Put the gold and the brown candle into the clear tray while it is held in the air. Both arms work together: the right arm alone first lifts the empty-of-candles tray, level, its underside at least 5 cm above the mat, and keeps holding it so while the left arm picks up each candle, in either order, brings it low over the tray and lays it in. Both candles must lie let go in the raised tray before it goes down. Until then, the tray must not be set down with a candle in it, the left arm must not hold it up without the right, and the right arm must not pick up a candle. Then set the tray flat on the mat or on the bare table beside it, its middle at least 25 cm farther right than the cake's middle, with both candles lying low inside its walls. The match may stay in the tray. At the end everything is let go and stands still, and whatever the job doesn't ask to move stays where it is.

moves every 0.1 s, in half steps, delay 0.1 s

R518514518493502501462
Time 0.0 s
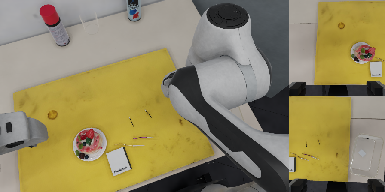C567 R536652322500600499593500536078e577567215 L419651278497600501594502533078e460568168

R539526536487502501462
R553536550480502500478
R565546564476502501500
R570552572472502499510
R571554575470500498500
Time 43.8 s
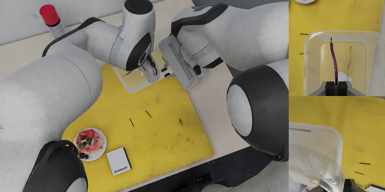C567 R519694356435574483549524416012e556570282 L496684357499600500449500586005e455583257

L507542505
L507530505
L505522504
L505518504
L506516502
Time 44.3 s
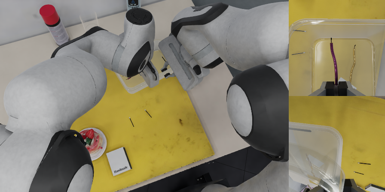C567 R519694356435574483549524416012e556570282 L496694358500600499449500586005e456587261

L506514502
L506512502
L506512502
L506512502
L504506502
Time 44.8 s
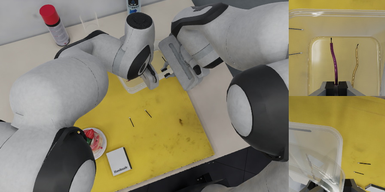C567 R519694356435574483549524416012e556570282 L497698358499600499449500586005e456589262

L504500502
L504494502
L503492503
L506492502
L504492502
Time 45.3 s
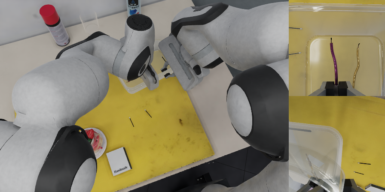C567 R519694356435574483549524416012e556570282 L497699358500600499449500586005e456590263

L503494499
L503496499
L503496499
L503496499
L503496499
L503496499
L501496498
L501496498
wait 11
L499496497500500500523
L499498497500500500523
L499498497500500500520
hold
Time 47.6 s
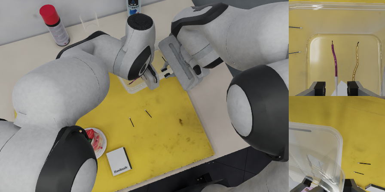C567 R519694356435574483549524416012e556570282 L497698359500600500449500586030e457590263

hold
hold
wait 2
L498468495
L494438493
L493428491
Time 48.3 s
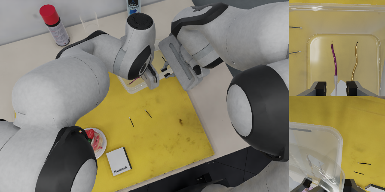C567 R519694356435574483549524416012e556570282 L497696359499600501449499586026e456588261

L486416481
L480414470
L474420463
L462430450
L452436439
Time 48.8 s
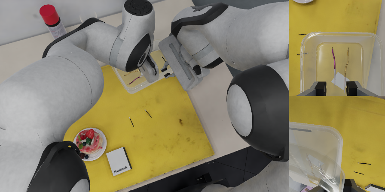C567 R519694356435574483549524416012e556570282 L495682358498600501449498586026e456582255

L449446435
L442456426
L436466419
L437474417
L435482417
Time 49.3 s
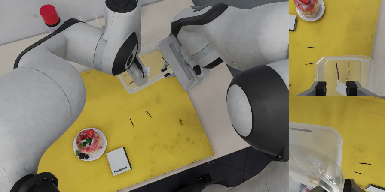C567 R519694356435574483549524416012e556570282 L485672348498600500449499586026e453573244

L433490416
L436494419
R500520500 L433500420
R500538500 L433506420504502495500
R500540500 L449506440504502495500
